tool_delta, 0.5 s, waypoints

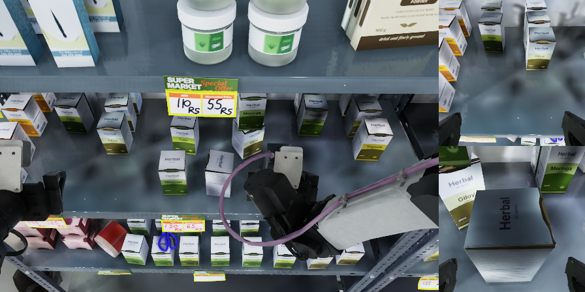R 132 598 411, 10 43 90, 99 -3 -10, 86. L -324 494 333, 0 47 88, 100 0 0, 77. Camera 672, 0 77 63, 100 0 0

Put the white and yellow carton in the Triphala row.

R505493538504501500464 L500504496499500500501
